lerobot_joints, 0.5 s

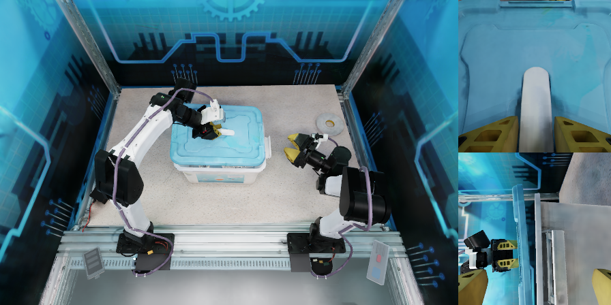R joints -12 89 18 69 -65 88, 320 -215 171, 59 81 -1, -1 -1 -100, 75. L joints -22 102 95 -57 41 58, 343 44 229, 6 -73 -69, -100 -2 -7, 24. Camera -165 2 959, 50 0 -87, 0 -100 0
{"right_j1.pos": -11.7, "right_j2.pos": 89.4, "right_j3.pos": 18.0, "right_j4.pos": 69.2, "right_j5.pos": -65.0, "right_j6.pos": 88.3, "right_grip.pos": 81, "left_j1.pos": -22.4, "left_j2.pos": 102.4, "left_j3.pos": 95.5, "left_j4.pos": -56.9, "left_j5.pos": 40.9, "left_j6.pos": 58.2, "left_grip.pos": 26}

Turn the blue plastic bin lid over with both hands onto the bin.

{"right_j1.pos": -11.7, "right_j2.pos": 89.4, "right_j3.pos": 18.0, "right_j4.pos": 69.2, "right_j5.pos": -65.0, "right_j6.pos": 88.3, "right_grip.pos": 81, "left_j1.pos": -21.9, "left_j2.pos": 102.3, "left_j3.pos": 91.8, "left_j4.pos": -55.7, "left_j5.pos": 46.8, "left_j6.pos": 57.4, "left_grip.pos": 14}
